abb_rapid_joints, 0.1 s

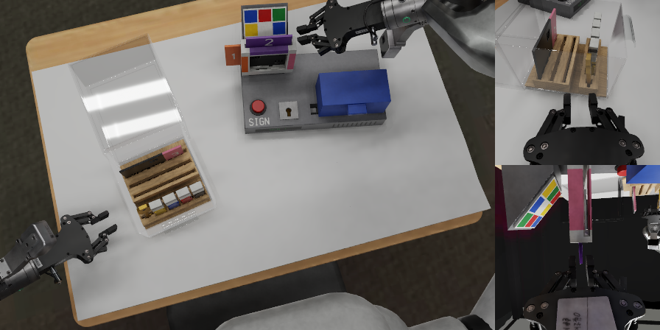R joints 88 51 -111 -63 -105 10 -62, 527 -189 177, 19 88 -44, -98 21 1, 12. L joints -83 80 135 -93 -63 -38 -40, 324 235 66, 30 -89 -34, -95 -32 0, 22. Camera 116 32 1058, 24 -7 -97, -27 -96 0
T_ROB_R: MoveAbsJ [87.8,50.8,-111.1,-63.2,-104.9,9.7,-62.3], vmax, fine, tool0;
T_ROB_R: g_MoveTo 11.9;
T_ROB_L: MoveAbsJ [-82.6,79.8,135.2,-93.0,-62.9,-38.2,-40.4], vmax, fine, tool0;
T_ROB_L: g_MoveTo 21.8;

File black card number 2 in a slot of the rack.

T_ROB_R: MoveAbsJ [86.4,48.7,-110.6,-63.0,-104.5,10.6,-60.5], vmax, fine, tool0;
T_ROB_R: g_MoveTo 12.6;
T_ROB_L: g_MoveTo 22.3;
